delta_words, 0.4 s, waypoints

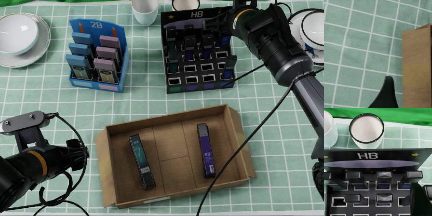R 145 646 490, -7 75 66, 99 -1 11, 22. L -197 679 194, 14 90 42, 96 -22 16, 63. Camera 851, -1 92 39, 100 1 0

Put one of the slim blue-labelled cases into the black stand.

R right 3 down 21 away 4 tipaway 1 close 22 L up 1 away 1 tipright 1 open 1
